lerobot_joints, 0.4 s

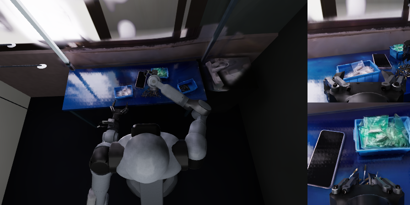R joints -7 69 -33 86 120 -32 78, 595 -45 26, 43 -1 -90, -5 -100 -2, 23. L joints 101 -77 -34 -130 -10 15 2, 416 205 106, 95 -16 -25, -17 -98 -1, 90. Camera -39 -19 1201, 37 -2 -93, -4 -100 0
{"right_j1.pos": -7.4, "right_j2.pos": 69.0, "right_j3.pos": -33.2, "right_j4.pos": 85.9, "right_j5.pos": 120.3, "right_j6.pos": -32.4, "right_j7.pos": 78.0, "right_grip.pos": 25, "left_j1.pos": 101.0, "left_j2.pos": -76.8, "left_j3.pos": -33.9, "left_j4.pos": -130.0, "left_j5.pos": -10.3, "left_j6.pos": 14.5, "left_j7.pos": 2.1, "left_grip.pos": 100}

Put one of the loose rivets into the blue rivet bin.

{"right_j1.pos": -3.3, "right_j2.pos": 68.2, "right_j3.pos": -39.6, "right_j4.pos": 83.4, "right_j5.pos": 121.7, "right_j6.pos": -29.2, "right_j7.pos": 74.2, "right_grip.pos": 23, "left_j1.pos": 101.0, "left_j2.pos": -76.8, "left_j3.pos": -33.9, "left_j4.pos": -130.0, "left_j5.pos": -10.3, "left_j6.pos": 14.5, "left_j7.pos": 2.1, "left_grip.pos": 100}
